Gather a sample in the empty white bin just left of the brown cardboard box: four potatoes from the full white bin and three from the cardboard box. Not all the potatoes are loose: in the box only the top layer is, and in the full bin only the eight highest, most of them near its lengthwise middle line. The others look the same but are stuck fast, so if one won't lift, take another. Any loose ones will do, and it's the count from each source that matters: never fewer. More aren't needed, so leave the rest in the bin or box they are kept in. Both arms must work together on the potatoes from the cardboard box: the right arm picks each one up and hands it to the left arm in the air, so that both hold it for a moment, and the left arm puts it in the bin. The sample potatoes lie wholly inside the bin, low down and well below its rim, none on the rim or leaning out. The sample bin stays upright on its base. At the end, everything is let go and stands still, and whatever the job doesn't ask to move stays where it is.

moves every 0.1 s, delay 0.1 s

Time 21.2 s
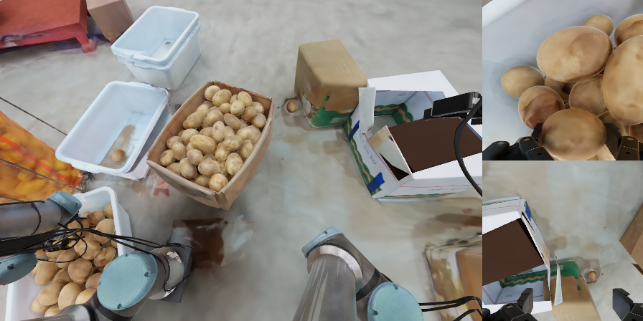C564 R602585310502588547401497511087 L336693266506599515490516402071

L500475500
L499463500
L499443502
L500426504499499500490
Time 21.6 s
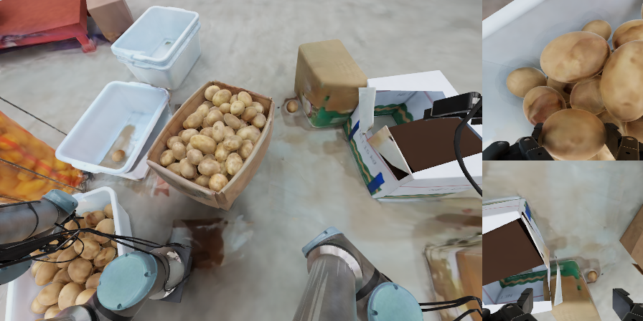C564 R602585310502588547401497511087 L336688266506599515490516402071

L501421522499497500490
L502421540498496501490
L503439566497495501490
L504456587496493501490
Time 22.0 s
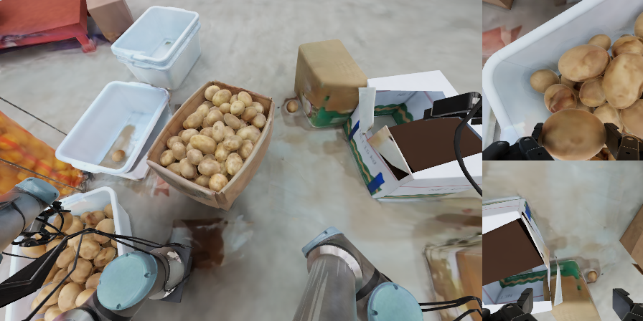C564 R602585310502588547401497511087 L336671271506599515492515401071

L504473603495492502490
L505485613495492502490
L505492618495492502490
L506496620495491502490
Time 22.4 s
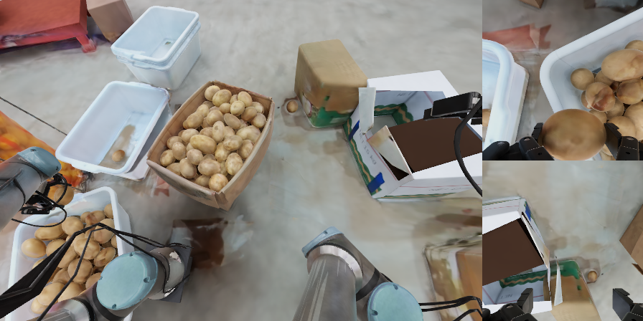C564 R602585310502588547401497511087 L337663294504599511498511401071

L506498621495491501490
L506499622495491501490
L506507621495491501490
L506514620495491502490
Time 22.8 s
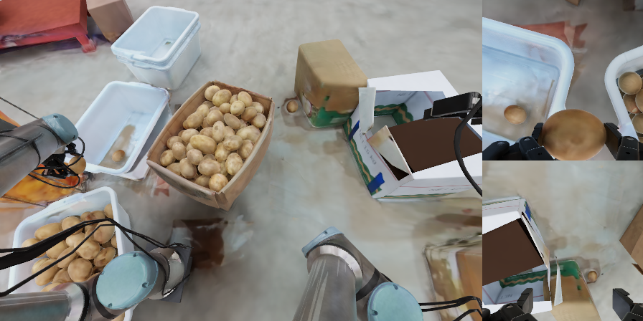C564 R602585310502588547401497511087 L338662323502600507505507400071

L505536608495492502490
L504555597495492502490
L503578573496493501490
L502595554496494501490
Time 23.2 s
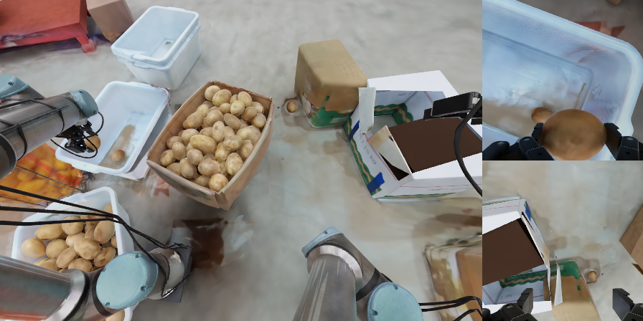C564 R602585310502588547401497511087 L339669349501600503512503401071

L501607533498496501490
L501614519498497501490
L500614510
L500612503
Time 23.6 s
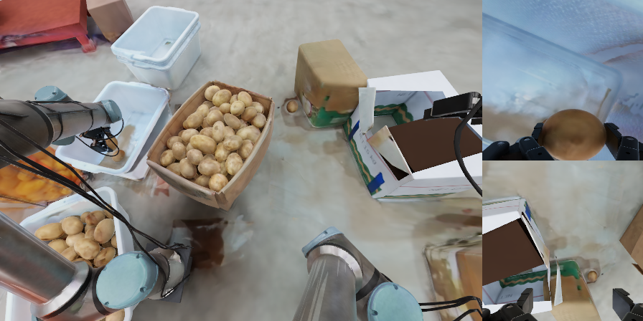C564 R602585310502588547401497511087 L340690359500600501516501401071

L500597501
L500583500
L500563499
L500547499
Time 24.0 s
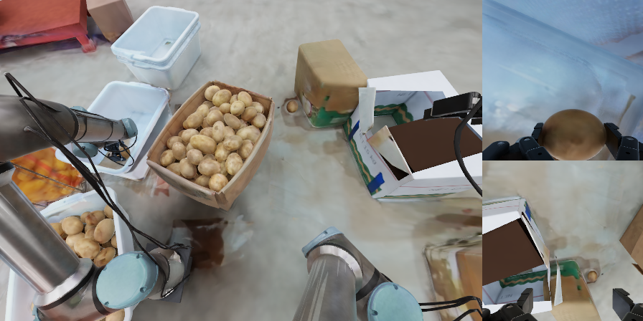C564 R602585310502588547401497511087 L340718360500600500517500401071

L499530500501500500518
L499519500501500500518
L499510501501500500518
L499505501500500500518
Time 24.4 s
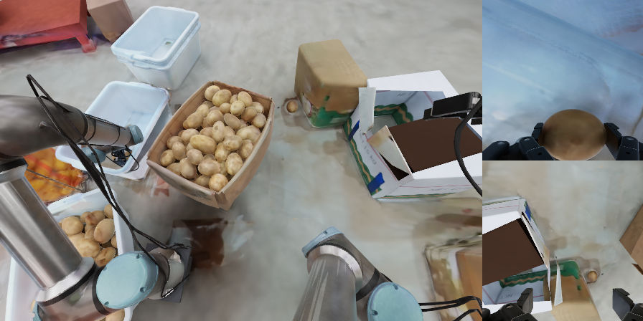C564 R602585310502588547401497511087 L340727360500600500517500401071

L499502500500500500517
hold
hold
hold
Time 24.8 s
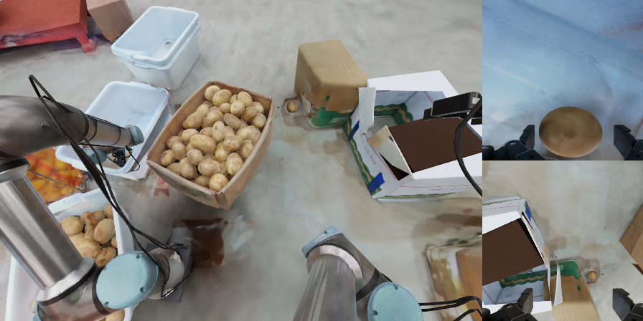C564 R602585310502588547401497511087 L340728360500600500517500401088

hold
L500493500
L500486500
L500467500
L500450501
L501427500
L501408499
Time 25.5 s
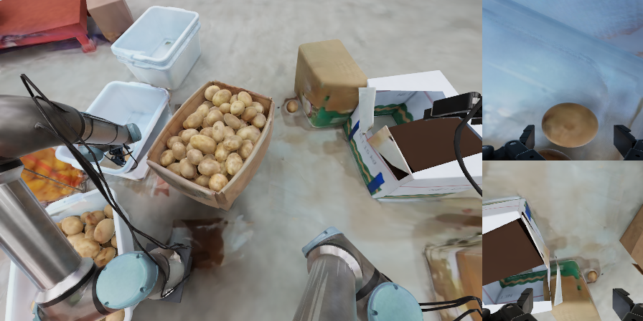C564 R602585310502588547401497511087 L340723360500600500517500401088

L501394499
L501384498500498500500
L503381489500496500500
L505380479499493499500
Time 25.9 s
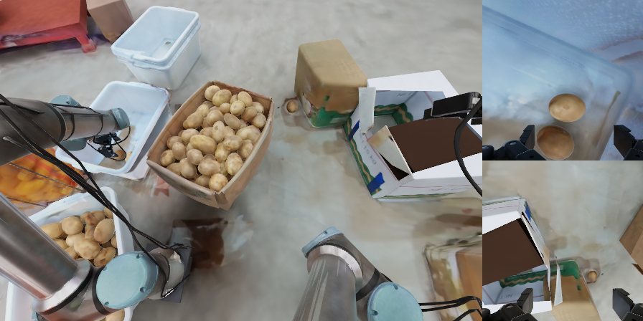C564 R602585310502588547401497511087 L340698360500600500517500401088

L509393455499491499500
L512406434498489498500
L516432412498487498500
L519454396497486498500
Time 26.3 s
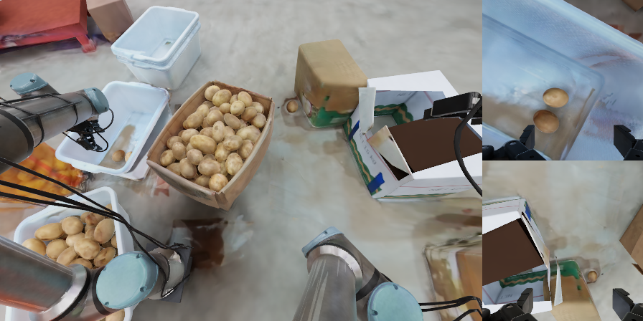C564 R602585310502588547401497511087 L341672351501600499524499403088

L521474386497485498500
L522487381497485498500
L523494379497485497500
L523498378497485497500
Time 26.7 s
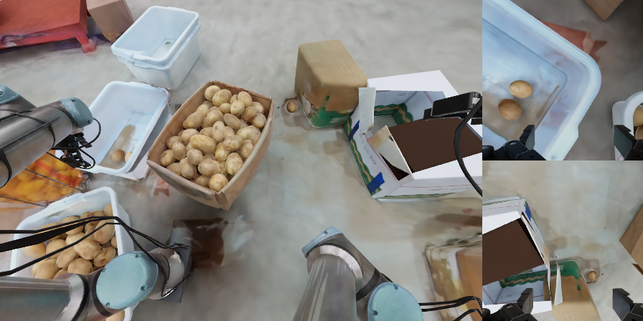C564 R602585310502588547401497511087 L345663325503600497535496406088

L523500377497485497500
L523501377497485498500
L523501377497485498500
L524502377498485498500
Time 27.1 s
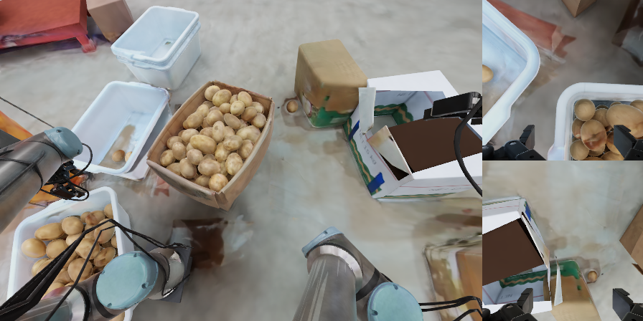C564 R602585310502588547401497511087 L350663296505600495546493412088

L524503377498485498500
L524504378498485498500
L524507378497485498500
L524510378497485497500
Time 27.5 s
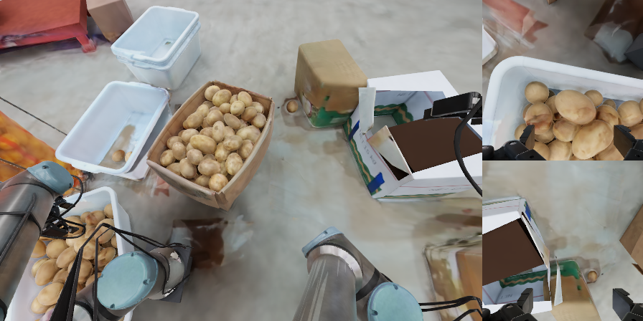C564 R602585310502588547401497511087 L355663266508599494557490418088

L524514379497486498500
L524517379497486498500
L522518389498489498500
L521519398498491498500
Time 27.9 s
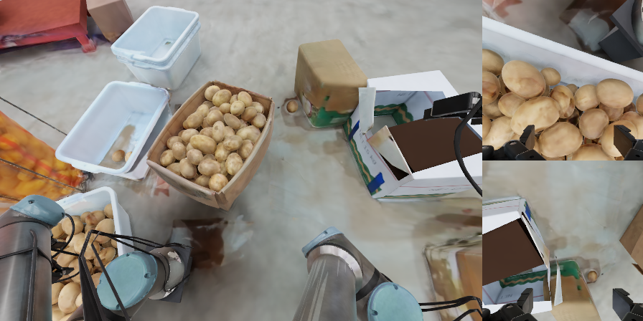C564 R602585310502588547401497511087 L360666237510599492566487426088

L517516419499494499500
L513512438499496499500
L509508460
L506505476
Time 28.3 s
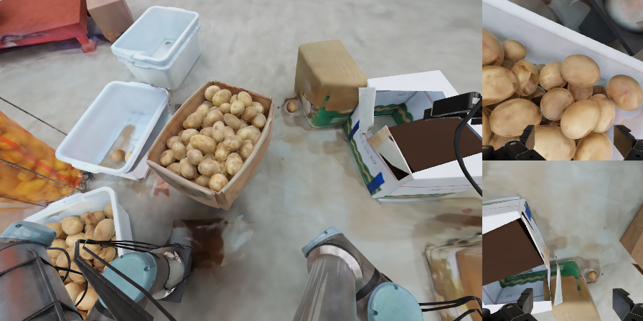C564 R602585310502588547401497511087 L363669217512599492570486430088

L504503487
L502502494
L501501498
hold
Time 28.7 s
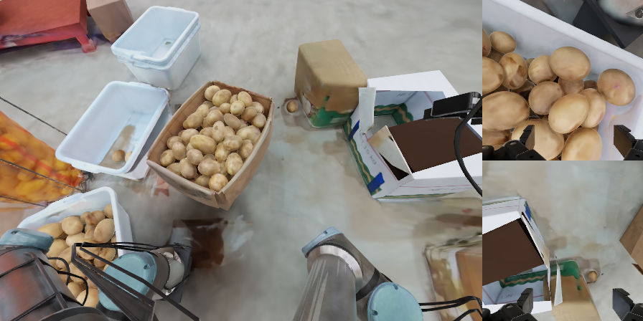C564 R602585310502588547401497511087 L365670211513599492571485431088

hold
L499500502
L499499502
L499499502
hold
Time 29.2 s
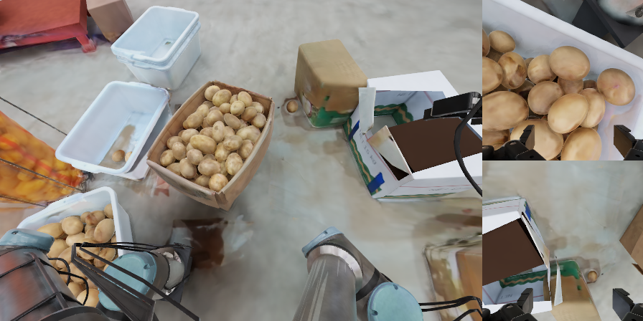C564 R602585310502588547401497511087 L365671211513599491571485431088

hold
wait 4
L501507499501501500500
L501513498501503500500
L503530496501506500500
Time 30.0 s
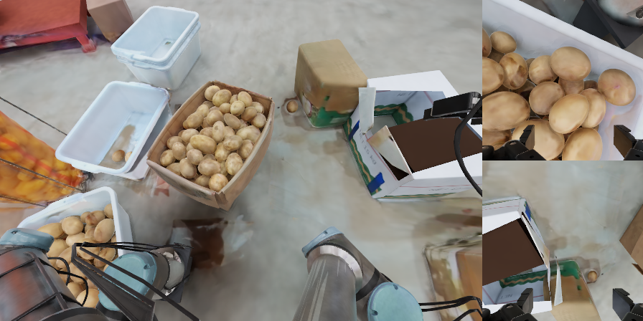C564 R602585310502588547401497511087 L365670212512599492571485431088

L505546495501510500500
L506551495501508500500
L506551495501507500500
L506544495500504500500
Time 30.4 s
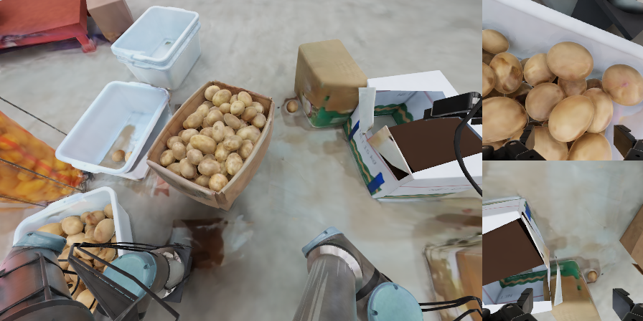C564 R602585310502588547401497511087 L365679211512599492566486427088

L505537496
L504525497
L503516498
L502509498
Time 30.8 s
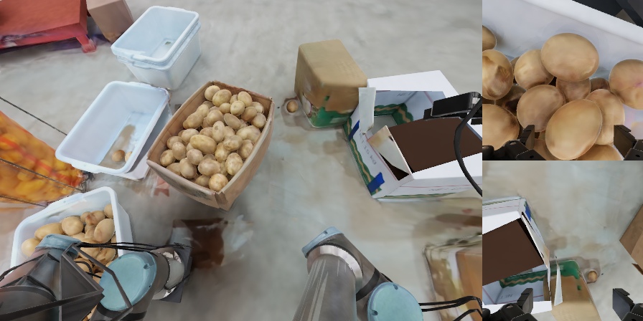C564 R602585310502588547401497511087 L366688210512599492565486425088

L501505499
L501502499500500500460
L501501499500500500460
L501500499500500500460
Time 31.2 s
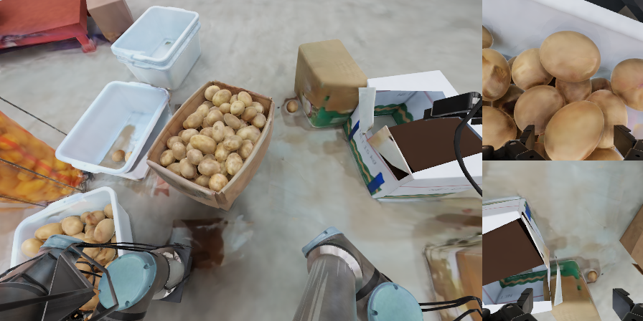C564 R602585310502588547401497511087 L367690210512599492564486425088

hold
L500499500500500500460
L501499500500500500460
L501499500500500500460
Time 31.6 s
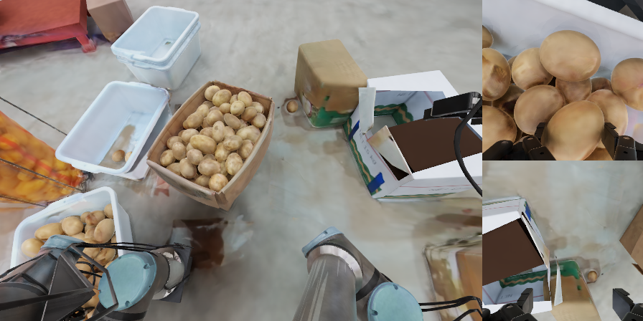C564 R602585310502588547401497511087 L367690210511599492564487425066

R503500502 L501493500500500500460
R505500504 L501487500
R513500511 L501472500
R520500517 L499460500
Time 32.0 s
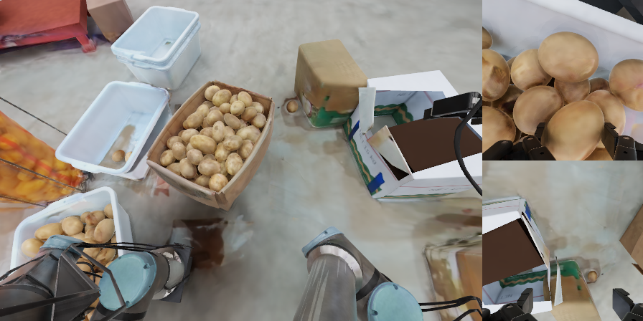C564 R603585310502588547401497511087 L367689210512599492564486425066

R531499526 L498440505
R539500533 L497425511
R545500538 L492427535
R550500541 L488433558501501501490
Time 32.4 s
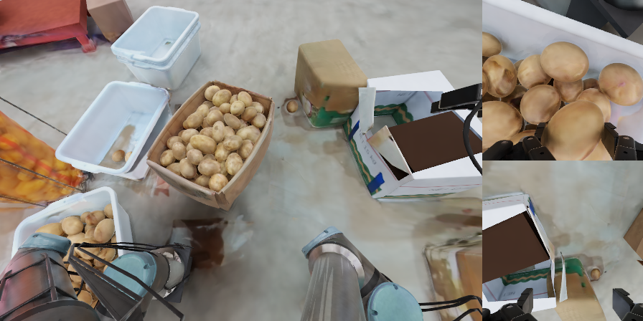C564 R609585315502588547401497511087 L366677211512599492564486425066

R547500539 L484452583501502501490
R543500536 L480468601502503502490
R533500528 L478482613502503502490
R525500521 L477490620502504502490
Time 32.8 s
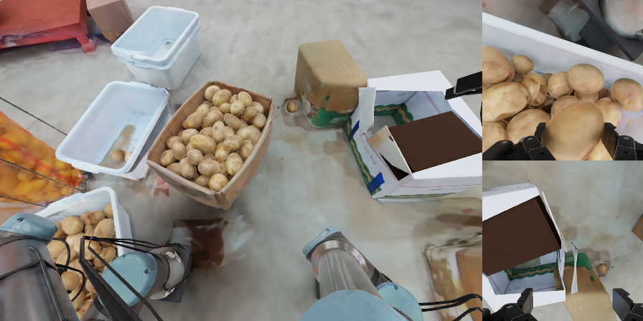C564 R620585325502588547401497511087 L363664227510599492564487424066

R516500514 L476495624502504502490
R509500508 L476497625502504502490
R505500505 L476498626502504502490
R502499502 L476498626502504502490
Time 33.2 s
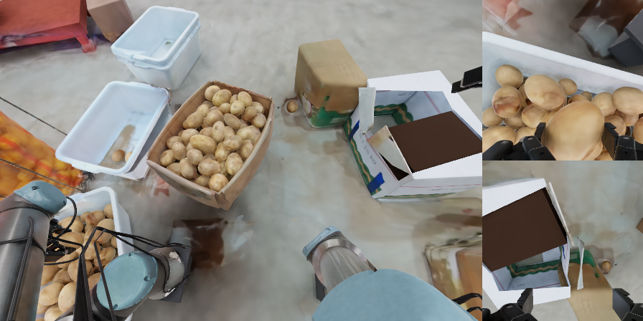C564 R625585329502588547401497511087 L357662256509599493561489422066

R501499501 L476499627503504502490
L476499627503504502490
L476499627503504502490
L476499627502504502490
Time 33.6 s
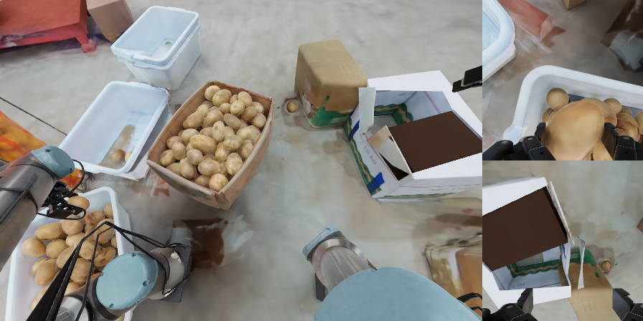C564 R625585329502588547401497511087 L351662286507600495559492419066

L476499627502504502490
L476499627502504502490
L476500626502504503490
L475500626502504503490
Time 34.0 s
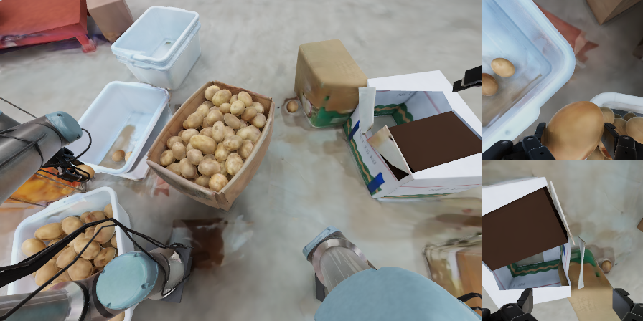C564 R625585329502588547401497511087 L345662316505600496556494417066

L475500626502504503490
L475500625502504502490
L475502625502504502490
L475504625502504502490
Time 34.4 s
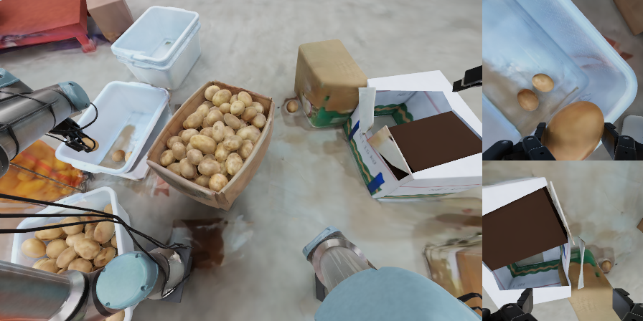C564 R625585329502588547401497511087 L339662342503600497554496416066

L477520620502503502490
L478535614502503502490
L482561594502503502490
L486583576502502501490
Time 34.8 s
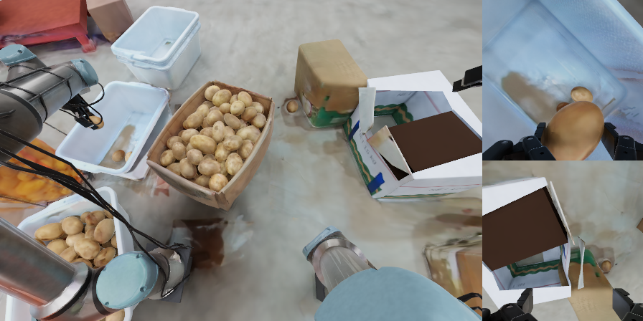C564 R625585329502588547401497511087 L333666374501600499551499414066

L490601551
L494613532
L497617518
L499617510
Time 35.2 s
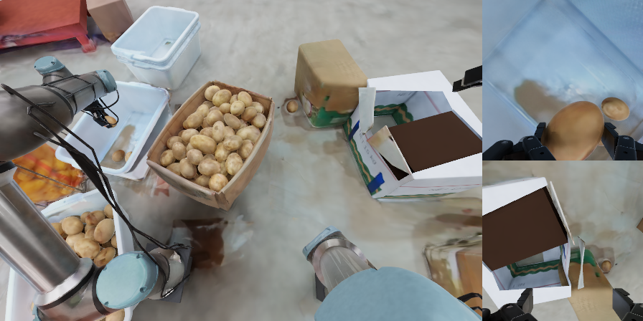C564 R625585329502588547401497511087 L330688389500600500550500413066

L501604504
L501590502
L502568501
L501551501
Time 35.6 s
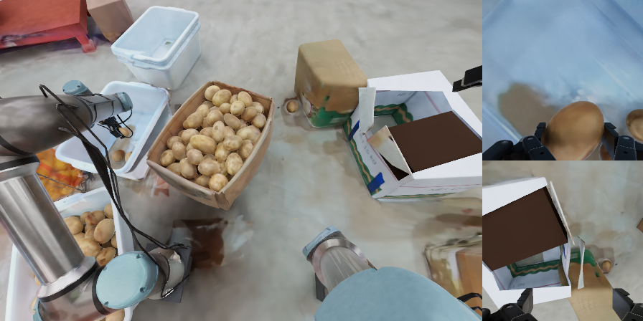C564 R625585329502588547401497511087 L329714390500600500550500413066

L501533501500500500518
L501520501500500500518
L501511502500500500518
L501505502500500500518
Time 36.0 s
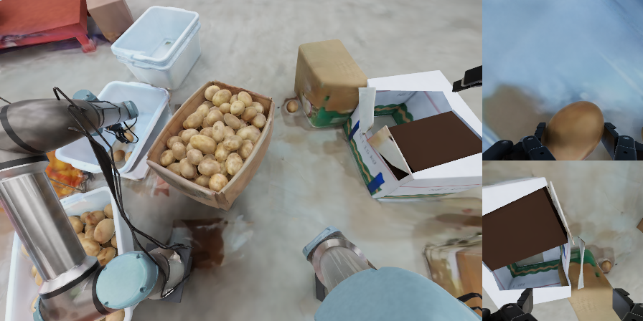C564 R625585329502588547401497511087 L329724390500600500550500413066

L501502502500500500517
L501501502
L501500502
hold
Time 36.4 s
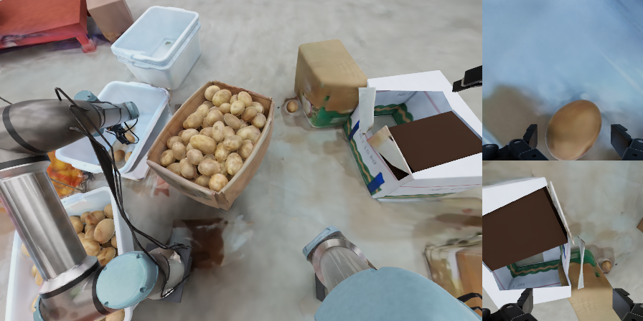C564 R625585329502588547401497511087 L330725390500600500550500413083

hold
hold
hold
hold
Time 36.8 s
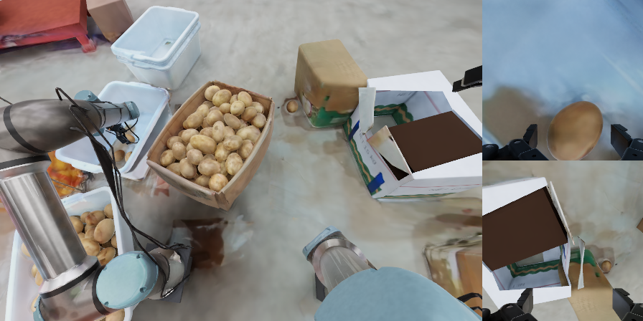C564 R625585329502588547401497511087 L330725390500600500550500413083

hold
R496501501 L500493499
R491501502 L500486499
R481502503500498500500 L500468500
R472502504500497501500 L500450500
R460503505501494501500 L500426500
R451503506501492502500 L500407500
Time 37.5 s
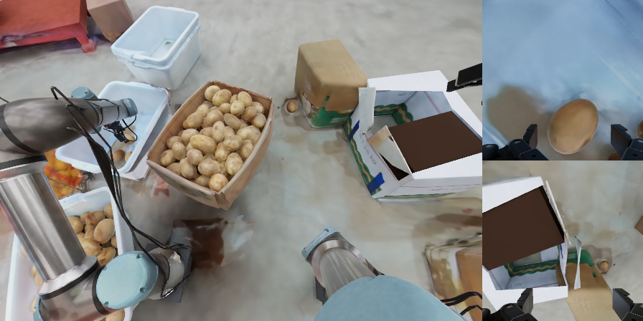C564 R622585330502588547401497510087 L330719390500600500550500413083

R439504507501489502500 L500392498501502500500
R429505509502485503500 L500383497501504500500
R422506510502482504500 L502381484502508500500
R417506510502480504500 L503383471502512500500
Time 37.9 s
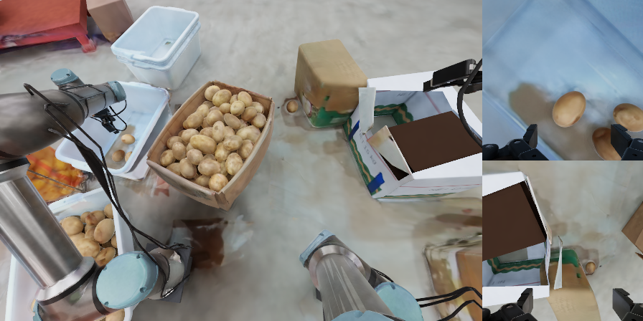C564 R608586331496588548400495501087 L330695390500600500548500412083

R415506510502479504500 L506399446503517500500
R414506510503478504500 L508416424503521500500
R413506510503478505500 L510442404503525500500
R413506510503477505500 L512463391503527500500
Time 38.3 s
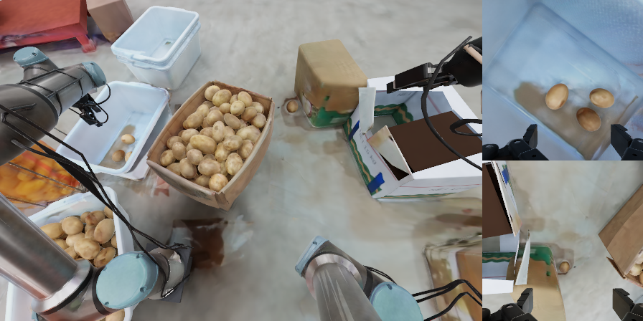C564 R591587334487587548401492486087 L331672382500600502539501408083

R413506510503477505500 L512479383504529500500
R413506510502477505500 L513489379504529499500
R413507510502477505500 L513495377504530499500
R413507510502477504500 L514498376504530499500
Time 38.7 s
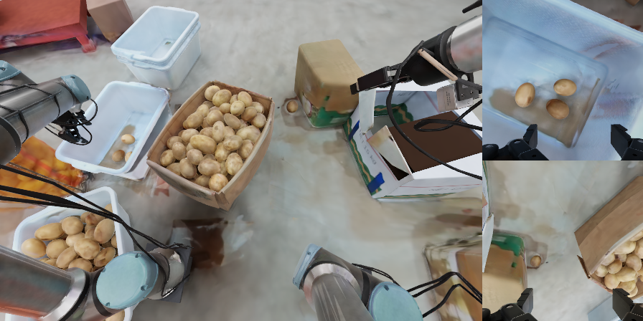C564 R568589337473584546407489466087 L333663353501600504514504401083

R413507509503477504500 L514500376504530499500
R413506509503476504500 L514500376505530500500
R413505510503476505500 L514500376505530500500
R413505510503476505500 L514500376505530500500
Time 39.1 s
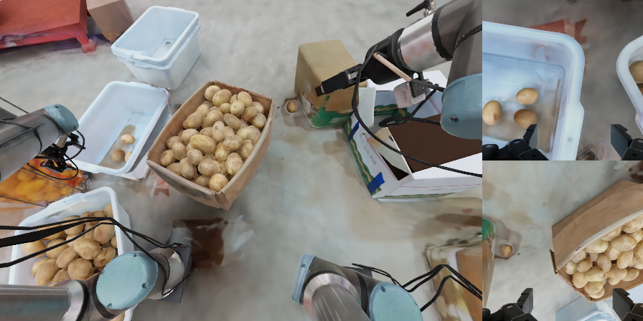C564 R547591339461582541416486448087 L336663323504600507489507401083

R413505510503477505500 L515501376504530500500
R413506510503477505500 L515501377504530499500
R413506510503478504500 L515501377504530499500
R414506510502479504500 L515502376504530499500
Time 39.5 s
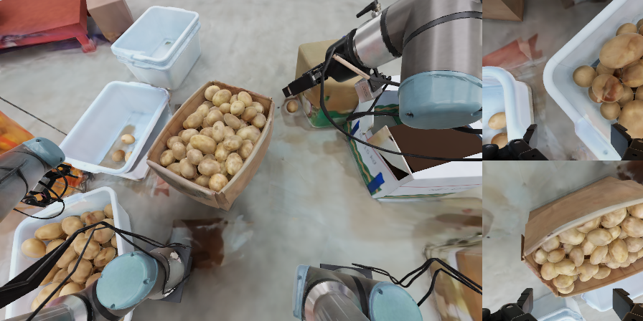C564 R526592342451580535428485433087 L339663293506599509465511407083

R419505509502481504500 L515505376504530499500
R425505508502484503500 L516507377504530500500
R435504507501488502500 L516512377504529500500
R443504506501490502500 L516516378504529500500
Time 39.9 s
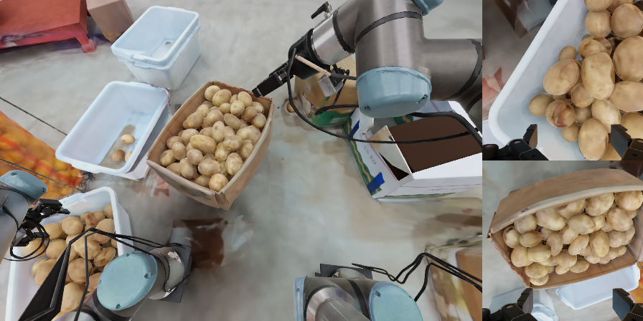C564 R507593344443578528440484422087 L342664263509599510443514419083

R455503505501494501500 L516521379504527499500
R464502504500496501500 L516525380504525499500
R476501503 L515526389503520499500
R485501502 L514525397503516499500
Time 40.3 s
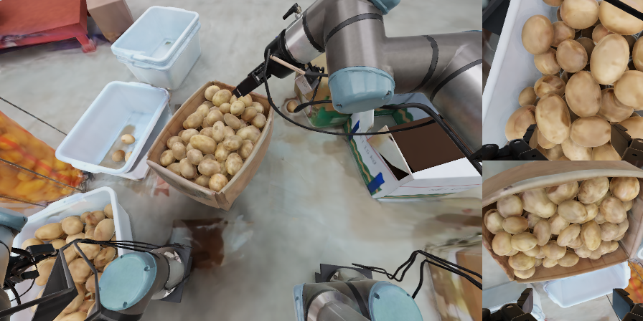C564 R495594345441577525445484418087 L344668234512599511426516434083

R492500502 L512521419502511500500
R496500501 L509516437501507500500
R498500501 L506510460501504500500
L504506476
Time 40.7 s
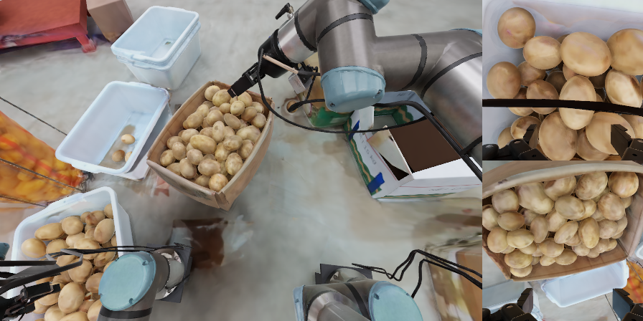C564 R493594346440577524446484418087 L347673213514598511420518443083

L502503487
L500501493
L500500497
L499500498
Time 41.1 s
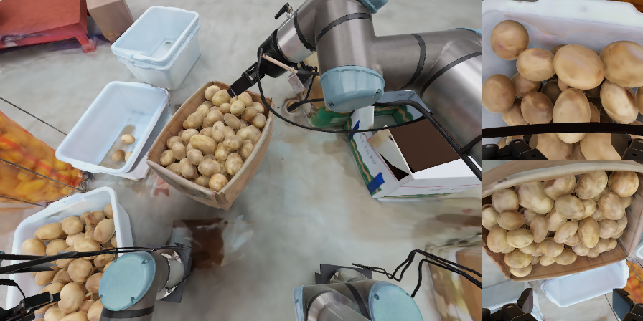C564 R493594346440577524446484418087 L348674209514598512419518444083

hold
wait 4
R493502502500498498500 L501507502
R486504504500496495500 L502513503
R470510508499487484500 L504530505501500499500
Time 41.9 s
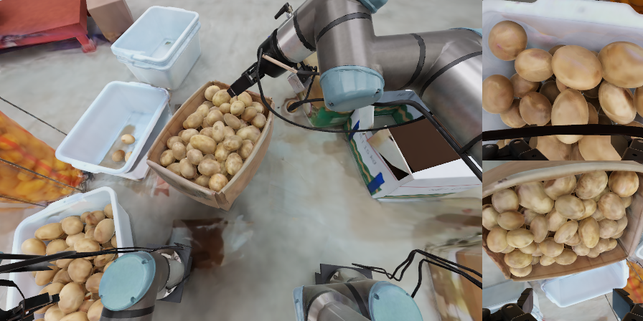C564 R492594346441577524446484417087 L348675208514598512419518444083

R456515511497480473500 L507546507502501498500
R444519514496472463500 L508551508502501498500
R437522516496467456500 L509552508
R433523516495465453500 L509545506
